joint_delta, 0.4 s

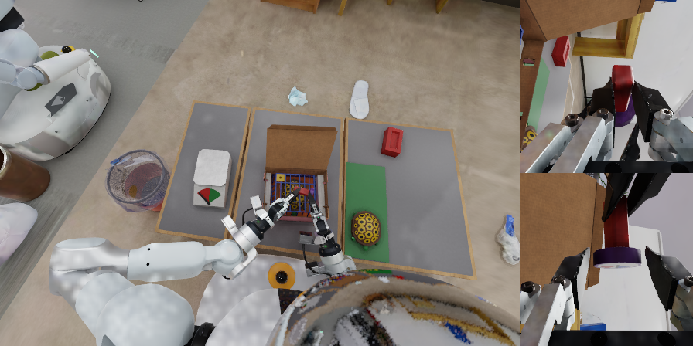R joints -74 50 -18 104 -77 -32 45, 355 -50 448, 82 45 35, -42 6 91, 46. L joints 38 -33 55 -122 -134 -33 28, 364 -13 448, 76 -65 -1, 3 3 100, 16. Camera 129 67 1183, 36 6 -93, 14 -99 -1

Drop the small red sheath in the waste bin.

R524396542521490647484501 L524499473500514509490489
